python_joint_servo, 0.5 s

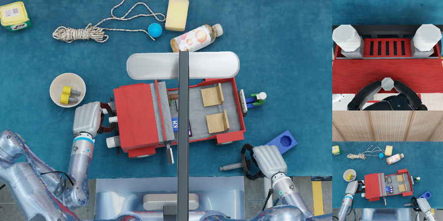R joints 10 -81 -10 -98 -83 67 -13, 204 -239 39, -12 75 -65, 99 16 0, 65, tips -38 90 125, -52 139 137, -53 87 95, -55 85 65, -70 83 53. L joints -49 -88 9 -122 32 99 15, 328 178 122, 13 -78 -62, 99 16 1, 16, tips 19 102 111, 43 111 135, 38 76 82, 48 75 63, 62 70 51. Camera 49 14 1346, 25 0 -97, 0 -100 0
right.servo_j([0.171, -1.406, -0.181, -1.716, -1.456, 1.166, -0.233])
right.gripper.move(0.065)
right.move_thumb(-0.038, 0.090, 0.125)
right.move_index(-0.052, 0.139, 0.137)
right.move_middle(-0.053, 0.087, 0.095)
right.move_ring(-0.055, 0.085, 0.065)
right.move_little(-0.070, 0.083, 0.053)
left.servo_j([-0.847, -1.536, 0.157, -2.135, 0.555, 1.730, 0.265])
left.gripper.move(0.016)
left.move_thumb(0.019, 0.102, 0.111)
left.move_index(0.043, 0.111, 0.135)
left.move_middle(0.038, 0.076, 0.082)
left.move_ring(0.048, 0.075, 0.063)
left.move_little(0.062, 0.070, 0.051)

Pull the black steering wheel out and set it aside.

right.servo_j([0.171, -1.407, -0.182, -1.705, -1.465, 1.165, -0.213])
right.gripper.move(0.080)
right.move_thumb(-0.039, 0.088, 0.126)
right.move_index(-0.052, 0.143, 0.137)
left.gripper.move(0.000)
left.move_thumb(0.019, 0.101, 0.111)
